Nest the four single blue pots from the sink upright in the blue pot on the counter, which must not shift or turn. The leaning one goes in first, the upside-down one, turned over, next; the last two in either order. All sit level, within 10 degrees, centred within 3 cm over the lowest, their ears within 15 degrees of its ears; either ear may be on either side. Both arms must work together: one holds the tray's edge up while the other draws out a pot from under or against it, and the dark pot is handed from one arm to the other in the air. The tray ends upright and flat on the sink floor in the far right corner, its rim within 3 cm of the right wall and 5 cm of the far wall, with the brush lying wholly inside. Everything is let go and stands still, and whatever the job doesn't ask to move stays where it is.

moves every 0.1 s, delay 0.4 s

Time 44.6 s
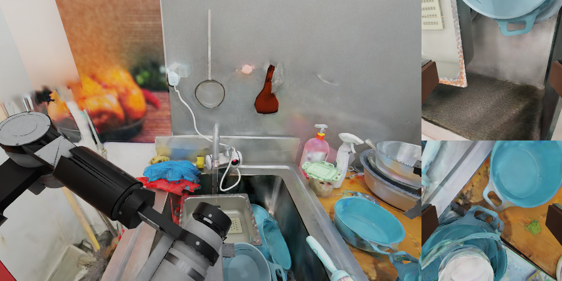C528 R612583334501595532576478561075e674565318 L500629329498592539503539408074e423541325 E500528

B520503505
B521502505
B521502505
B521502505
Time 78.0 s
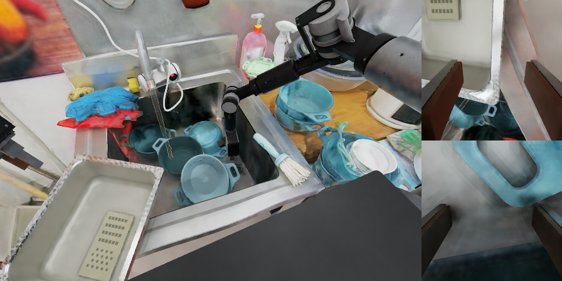C552 R524693378510599502489500599055e578561372 L404595303534594492408535516041e322554255 E478553

R500502500
hold
R500500500
hold
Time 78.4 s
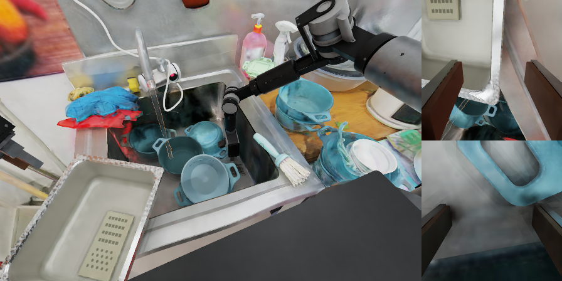C552 R524693377510599501489500599056e578560371 L404595303534594492408535516041e322554255 E478553

R500500500
R500499500
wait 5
R496490499
R493481497500502500500
R489486495501520500464
R487492494502536500464
R486495492503543500487
R486497491503548500500
R487498493503549500500
R488498494503549500500
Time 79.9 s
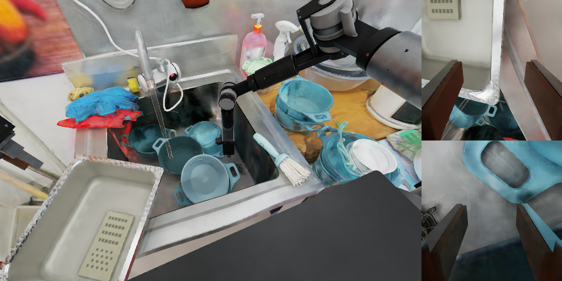C552 R520687375510599500520498598024e576557371 L404595303534594492408535516041e322554255 E478553

R493499497503548500500
R497501501503548500500
R502503505503549500500
R506503508503549500500
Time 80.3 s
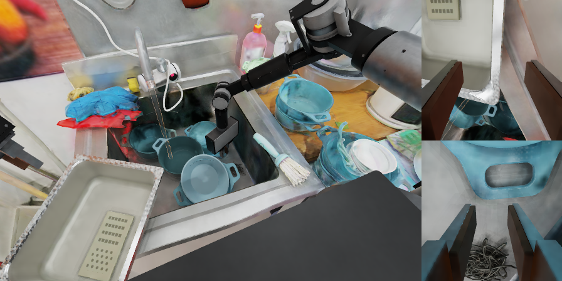C552 R514686371509600497584494554021e571556370 L404595303534594492408535516041e322554255 E478553

R508503509503546500500
R509504509503542500500
R507503507502531500500
R504502504501521500500
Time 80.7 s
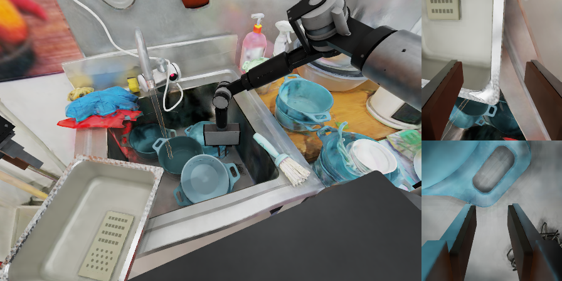C552 R514687373506600496599493489021e571555369 L404595303534594492408535516041e322554255 E478553

R502501502500510500500
hold
hold
hold
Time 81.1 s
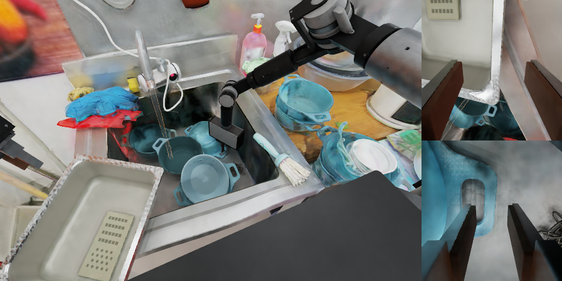C552 R517688376504600496577495436021e573554370 L404595303534594492408535516041e322554255 E478553

hold
R500501500
R499502500
R499503499
R500503499
R500503500
R499503500
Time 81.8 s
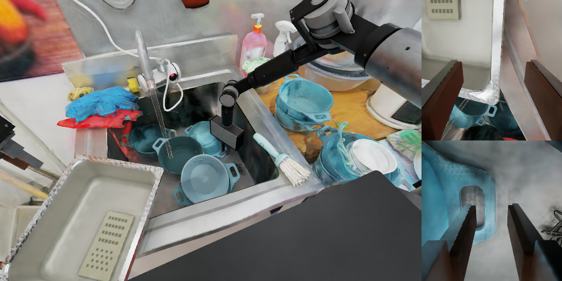C552 R518688377504600496574495433021e573554370 L404595303534594492408535516041e322554255 E478553

R499502499
R500502499501499500500
R500503500
R500503500
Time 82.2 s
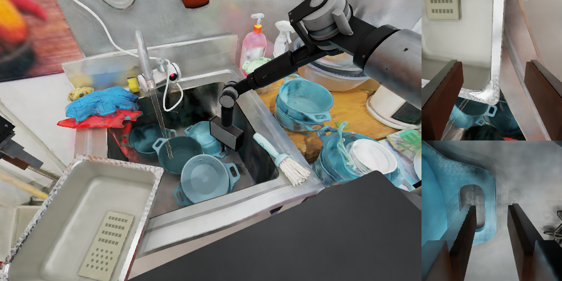C552 R517689376504600496574495433021e573554370 L404595303534594492408535516041e322554255 E478553

hold
R500502500
R500503500
R500503500
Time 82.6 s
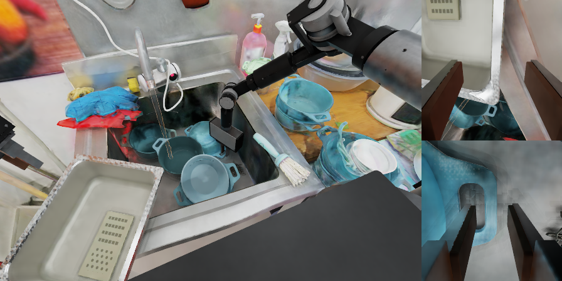C552 R517690376504600497574495433021e572555370 L404595303534594492408535516041e322554255 E478553

R500502500
R500502500
R500503500
R500502500
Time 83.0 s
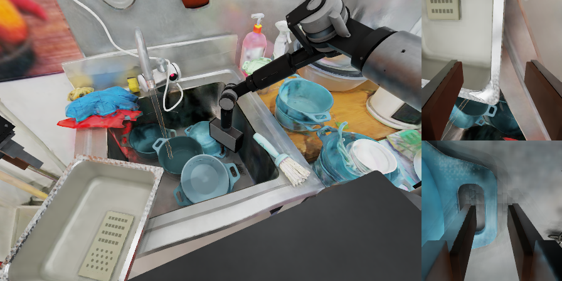C552 R517691376504600497574495433021e572556370 L404595303534594492408535516041e322554255 E478553

R500502500
R500503500
R500503500
hold
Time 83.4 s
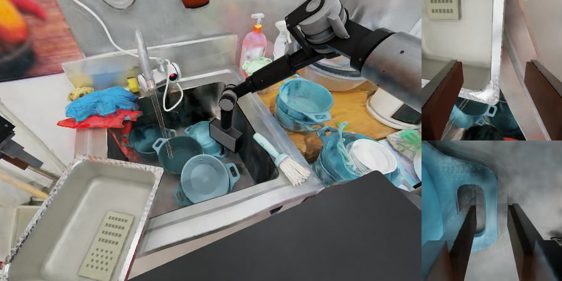C552 R517692376504600497574495433021e572556370 L404595303534594492408535516041e322554255 E478553

R501502500
R501502500
hold
R500502500
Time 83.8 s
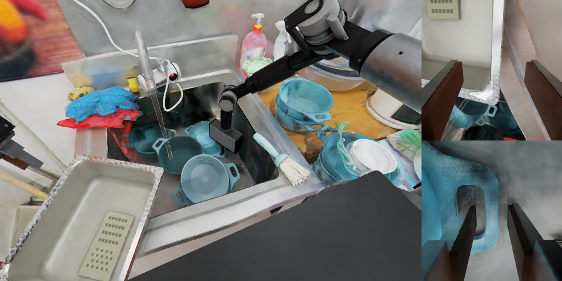C552 R517693376504600497574495433021e572557370 L404595303534594492408535516041e322554255 E478553

R500503500
R500500500
hold
R500499500
R500498500
hold
R500499500500500500480
R500500500500500500480
R500500500500500500491
R500500500500500500491
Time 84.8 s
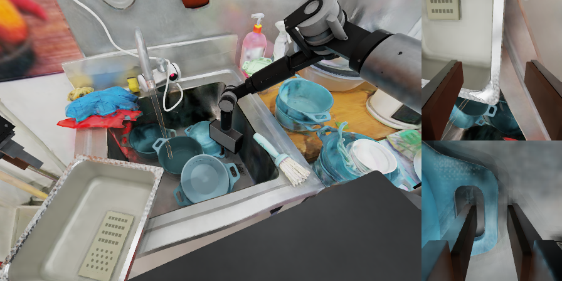C552 R517693376504600497574495433020e572557370 L404595303534594492408535516041e322554255 E478553

R500500500500500500491
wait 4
R505496496501505502491
R511492491503510503491
R511484495501508498491
R508477499499504493491
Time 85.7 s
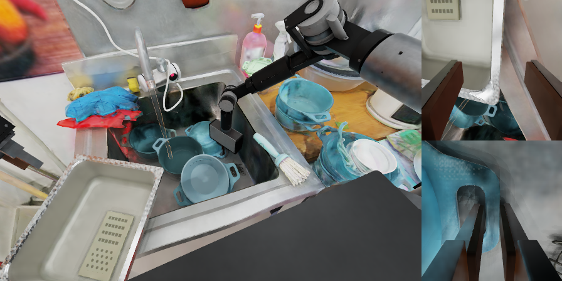C552 R517693376504600497574495433010e572555370 L404595303534594492408535516041e322554255 E478553

R504474502498502491491
R502473504497501490491
R500471507497498489491
R501469509496496488491
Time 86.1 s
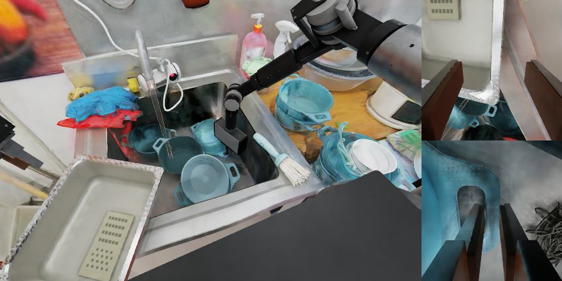C552 R521687373505600498567495425010e573550370 L404595303534594492408535516041e322554255 E478553

R500466512495493486491
R499463515495490484491
R498463515495490484491 L511494506500497498500
R499463515495490484491 L522487512500493496500
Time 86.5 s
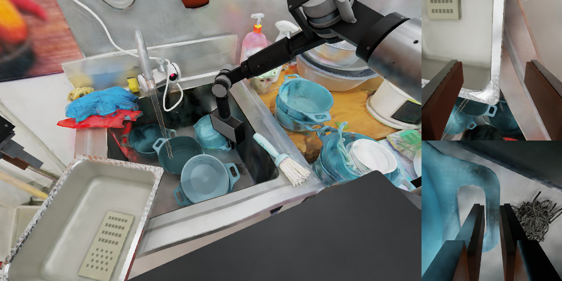C552 R523673376525597492565477428010e565546366 L404595303534594492408535516041e322554255 E478553

R499463513496488490491 L532480519501491495500
R499462511496486495491 L539475524502489494500
R503460508497484507491 L542474524502488493500
R503462502497483518491e554438512 L543474524502488493500
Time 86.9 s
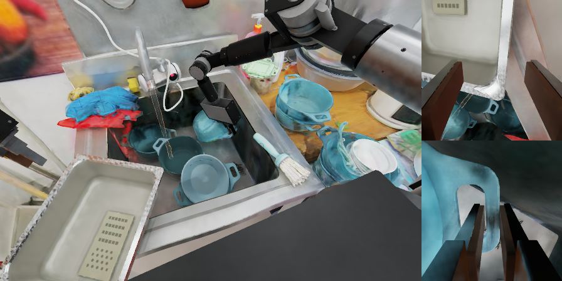C552 R524655383551586490567454442010e554545361 L409592306538592494408538510041e324552257 E478553

R506460501497483520491e566444511 L543474525502488493500
R505464500496484522491 L543474525502488493500
R506468498496484522491 L543474525502488493500
R506472498496485522491 L543474525502488493500
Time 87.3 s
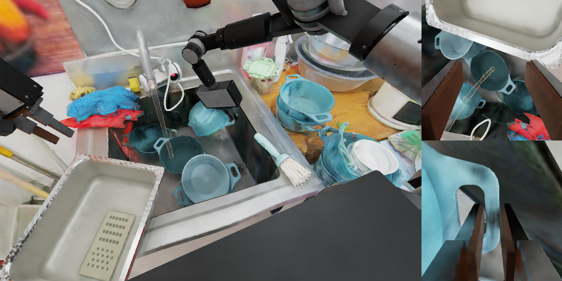C553 R527642386547588497580456460010e559536360 L427583317546588503412547497041e333548265 E478553

R505477496495485523491 L542474525502488493500
R506480495495484524491 L543474525502488493500
R506484494495484524491 L543474525501488494500e531486515
R505487493494485524491 L543474525501488494500e533486514
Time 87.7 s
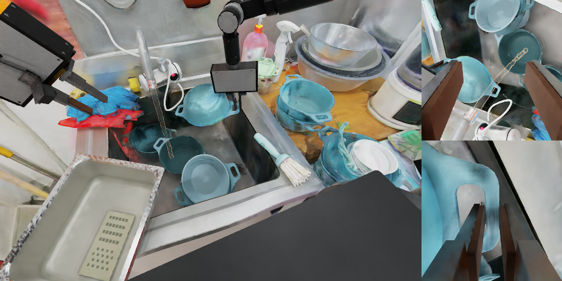C553 R529628385515599499598485486010e590518364 L447571329555582516420557482041e343541272 E478553

R505490491493485524491 L546483526502489493500
R505493491493485524491 L547493527502490494500
R506493492493485524491 L540512523501494497500
R506493492493485524491 L534528520
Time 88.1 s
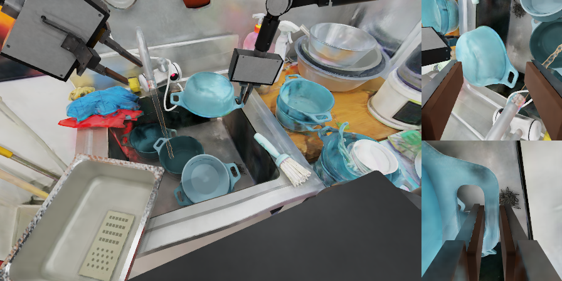C553 R530619382479597491597522512010e621521364 L466559341559576529432566468041e356535278 E478553

R505495493494488520491 L525525515
R504496494496490516491 L516519509
R502498497498495508491 L507510504
L501502500
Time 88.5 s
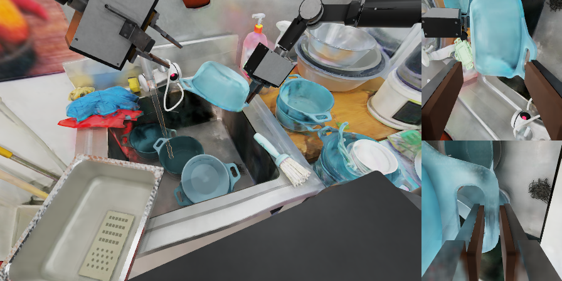C553 R532615378446578469571562532010e644540363 L487562353560570538441571462041e370533284 E478553

hold
hold
L505504503500499500500
L509509505500498499500
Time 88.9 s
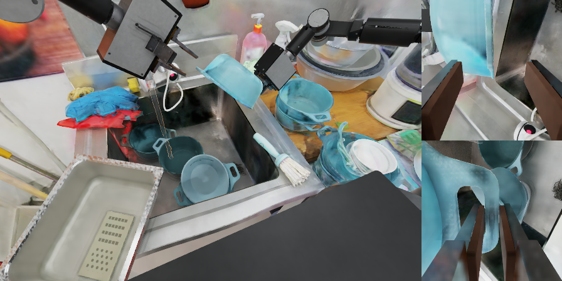C553 R533614376439569461559572535010e650549363 L491566355560571538441571462041e376536286 E478553

L512514507
L515517509500499498500
L513515508
L509512506
L505506503500500501460
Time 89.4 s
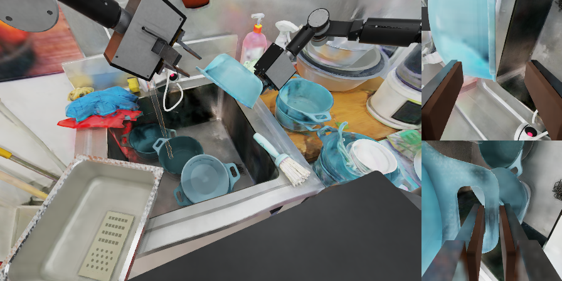C553 R533613376439569461559572535010e650549363 L493569357560570539442572461041e378537287 E478553

L501502500500500501460e501495499
L500500500500500500484
hold
hold
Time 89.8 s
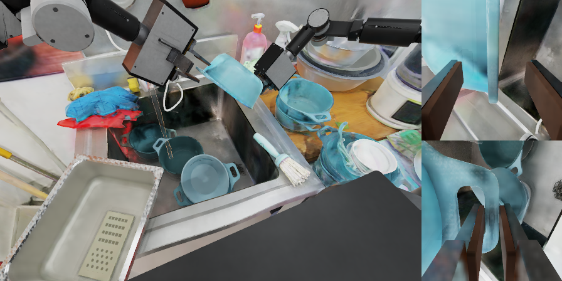C553 R533613376439569461559572535010e650549363 L498574360560569540443572461017e382540288 E478553

hold
hold
hold
hold
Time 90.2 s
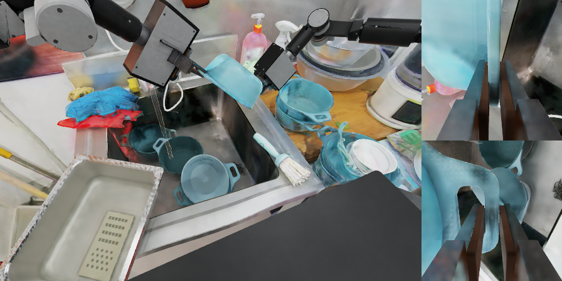C553 R533613376439569461559572535010e650549363 L498575360560569540443572461005e382539288 E478553

hold
R500501500500500500514
R500501500500500500510
hold
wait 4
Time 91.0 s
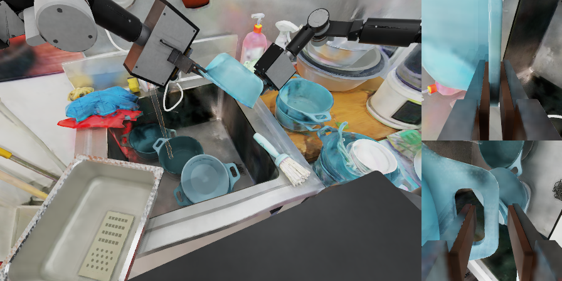C553 R533614376439569461559572535021e650549363 L498575360560569540443572461005e382539288 E478553

R504496502
R507492504
R512486508
R516482511
R519489514 L500500500495494496496
R522496515 L500500500489488493496
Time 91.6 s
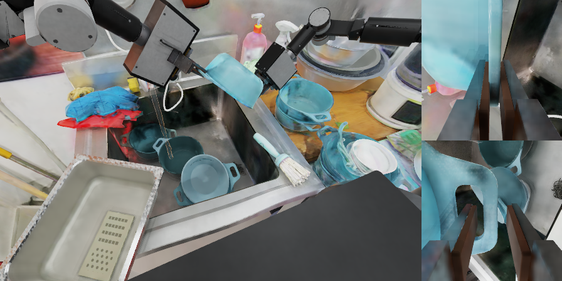C553 R534613377439569461559572535020e651548362 L498575360560569540443572461005e382539288 E478553

R518503511502499501500 L500501500482479489496e500491498
R513509508503497501500 L500500500476472484496e499489497
R505499498510491504517 L499500500472468481496
R498486489517486507517 L500500500469464480496
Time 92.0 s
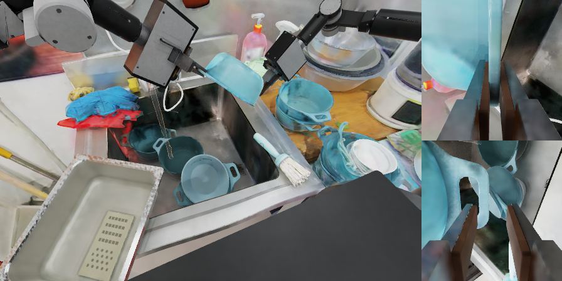C553 R543607382439569461559572535020e654547360 L498574360560569539451571449005e382538288 E478553

R495478485519485507505 L500500500469464480496
R491474483520484507500 L500500500470465480496
R490472482520483508500 L499501500476473485496
R491472482520483508500 L500500500482479488496
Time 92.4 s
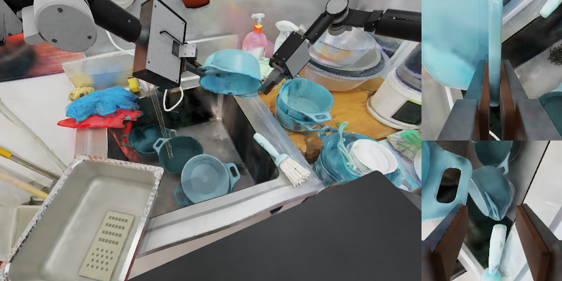C553 R546606382440571464548569554037e657546358 L498575360560569540508544411005e382535287 E478553

R491473482520483507500 L500500500483479488496
R490473481520483508500 L499501500482480489496
R490473481520483508500 L500500500476473485496
R490473482520484507500 L500500500471466481496
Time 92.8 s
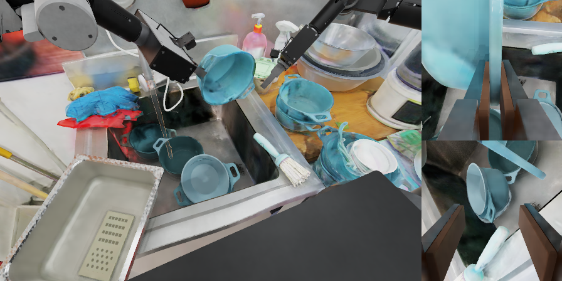C553 R542594374440574471523551583037e660542355 L498575360560569540555500417005e382532286 E478553

R490473482520484508500 L500500500470465480496
R490474482520483508500 L500500500469464479496
R485486484516487506500 L499500500471467481496
R481498486512490505500 L499500501474471484496
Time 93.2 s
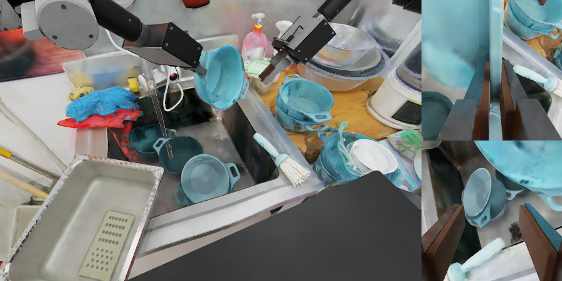C553 R537582365438575478494523597037e662539353 L498575360560570540579457456005e383528285 E478553

R482509490507494502500 L500500501482478488496
R483517494 L500500500488485492496
R487515496 L499500500494494496496
R491511497
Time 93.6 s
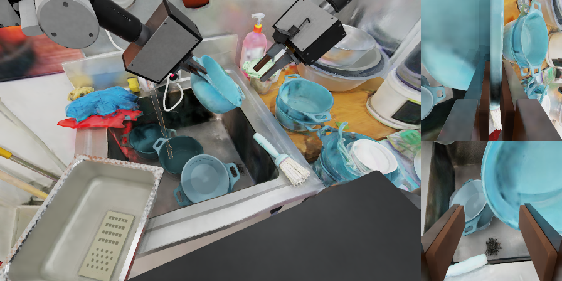C553 R532576359434573483474499597037e661537353 L498575360560570539570430517005e383524284 E478553

R496506498
hold
hold
hold
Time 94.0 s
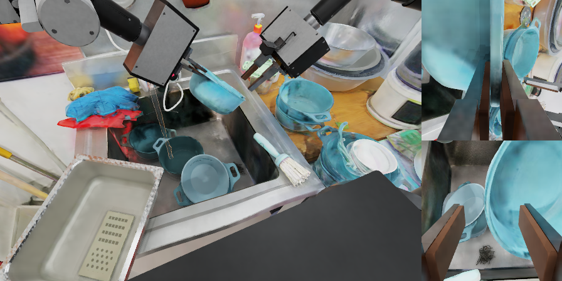C553 R525581357434573484471494596037e657537356 L498575360560569539557428540005e384521283 E478553

R495506499499501499500
R490512497499502499500
R485518495499502498500
R482523494499502498500
R485520495
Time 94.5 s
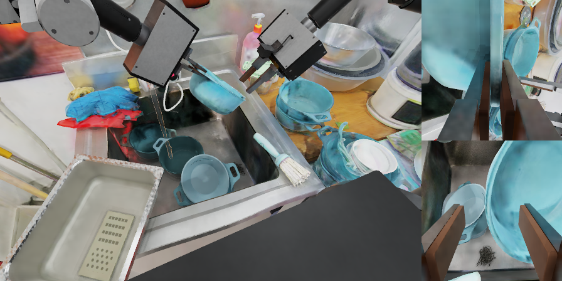C553 R524583356434574484472495596037e655537357 L498575360560569539557428539005e384521283 E478553

R489515496
R494508498500500499463
R499502499500500499463
R500500500500500500487
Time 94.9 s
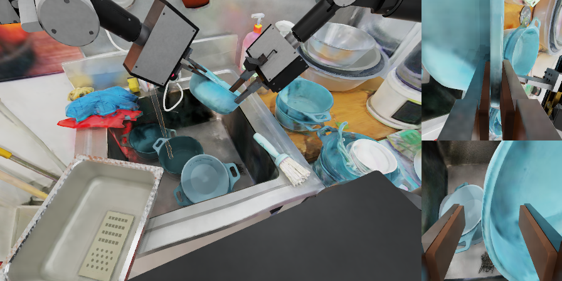C553 R517591354435575485474497597037e650537360 L498575360560569539557428539005e384521283 E478553

R500500500500501500495
R500500500500501500495
R500500500500500500495
hold
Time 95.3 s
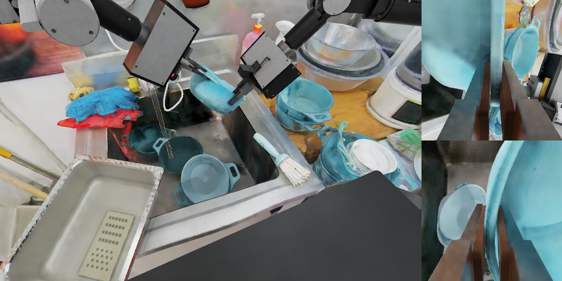C553 R515593354436575485474497596006e647537362 L498574360561569539557428539005e384521283 E478553

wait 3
L500501500500499500533
L500501500500499500533
L500500500500501501515
hold
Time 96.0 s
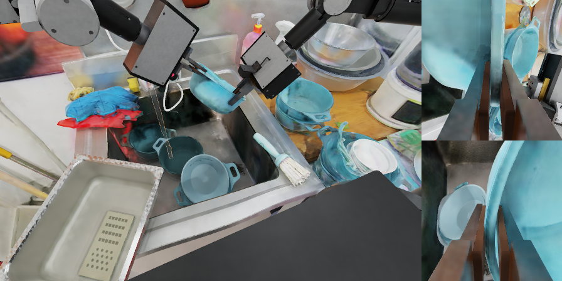C553 R515593353436575485474497597006e647537362 L498574360561569539557428539005e384521283 E478553

hold
hold
L494494496
L488487492
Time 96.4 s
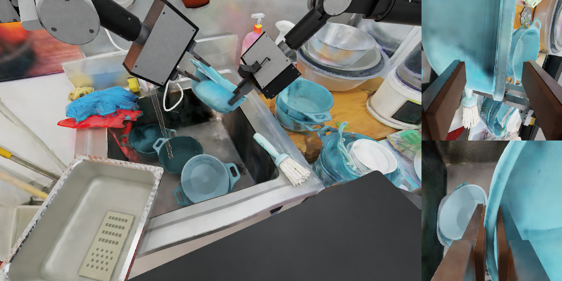C553 R515593354436575485474497597005e647537362 L498575360560570539557428540037e384521282 E478553

R506507504 L476482487501505502500
R513514508 L465480483502509505500
R517512513497511495496 L457498486504521511500
R519507518496522491496 L452517489505533516500
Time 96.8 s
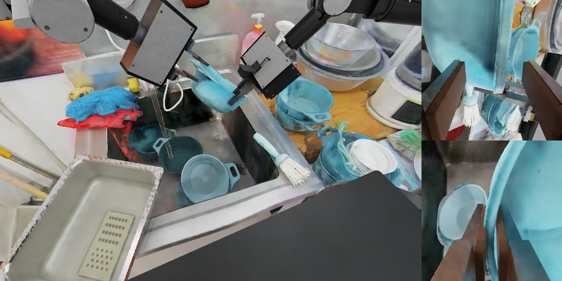C553 R515593354436575485474497597005e648537361 L496572358560570539557428540037e380521281 E478553

R515499517497525489496 L453524491505535516500
R511494514496527488496 L454526491505535517500
R509493514496527488496 L454527491505535517500
R509493515496526488496 L454527492506536517500
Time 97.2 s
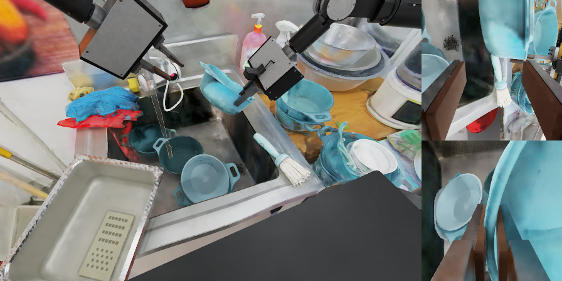C553 R521598358438578491487501599005e650536360 L479570352558577527575437518037e371523280 E478553

R509493514496526489496e472461492 L454528492506536518500
R509493514496527489496e469463492 L455529492505535518500
R509493514496527488496 L459535496505535518500
R508493513496526488496 L463540498506536518500
